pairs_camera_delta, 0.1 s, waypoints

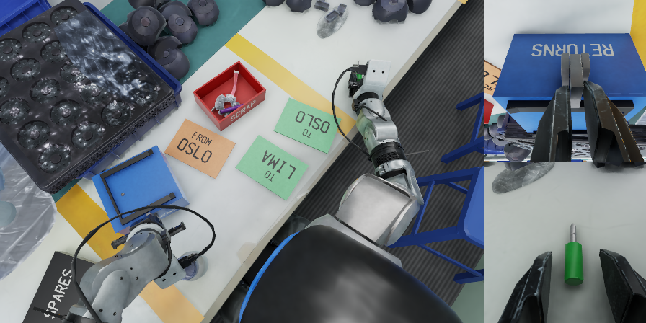R 301 -222 779, 10 -76 64, 99 11 -3, 35. L -171 118 584, -21 -8 97, -87 46 -15, 8. Camera 690, 0 -31 -95

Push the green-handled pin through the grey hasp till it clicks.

R: position x=-1 y=+3 z=+5 rotation rx=-0.1 ry=-0.2 rz=-0.2 grip=-35 | L: position x=-1 y=+1 z=+2 rotation rx=-0.9 ry=+0.3 rz=-0.5 grip=-8
